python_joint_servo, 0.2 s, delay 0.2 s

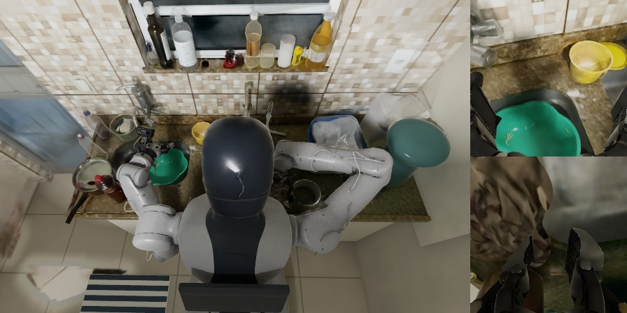R joints 26 -41 -34 -120 -5 -8 66, 321 -181 39, 1 3 -100, 98 -20 1, 36. L joints 84 -86 -123 -126 50 -33 -62, 453 339 202, 92 -28 -27, -28 -96 3, 121. Camera -178 -21 1135, 49 3 -87, 2 -100 -2
right.servo_j([0.461, -0.719, -0.599, -2.097, -0.090, -0.135, 1.152])
right.gripper.move(0.036)
left.servo_j([1.468, -1.494, -2.145, -2.206, 0.865, -0.581, -1.087])
left.gripper.move(0.121)

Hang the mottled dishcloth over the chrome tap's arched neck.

right.servo_j([0.429, -0.729, -0.616, -2.084, -0.120, -0.126, 1.125])
right.gripper.move(0.035)
